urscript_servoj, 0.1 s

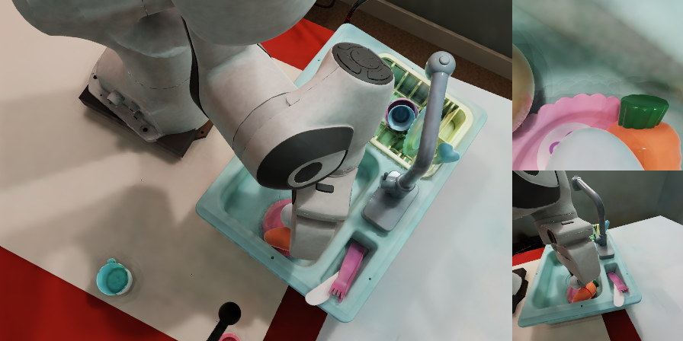R joints -42 -1 22 -168 -82 159 84, 281 -96 107, 3 -40 -92, 36 -85 38, 40. Camera 300 -257 828, -14 25 -96, 87 49 0
servoj([-0.7244, -0.0115, 0.3796, -2.9294, -1.4386, 2.7707, 1.4628])
rq_move(124)

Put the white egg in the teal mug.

servoj([-0.7296, -0.0842, 0.3390, -2.9611, -1.1028, 2.8556, 1.0309])
rq_move(133)
